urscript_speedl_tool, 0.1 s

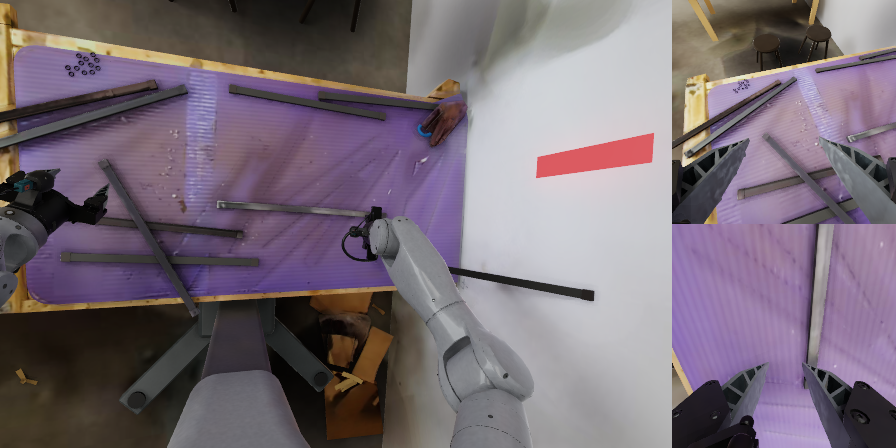R 354 902 -35, 12 99 5, 9 -6 99, 39. L -286 731 68, 18 81 56, 95 -1 -30, 83. Camera 967, 28 96 -2, 96 -28 0

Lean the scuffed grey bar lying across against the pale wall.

speedl(in_tool([0.385, 0.097, 0.052, -0.11, 0.66, -0.11]), a=5) # right
rq_move(134) # right
speedl(in_tool([0.000, 0.000, 0.000, 0.00, 0.00, 0.00]), a=5) # left
rq_move(0) # left
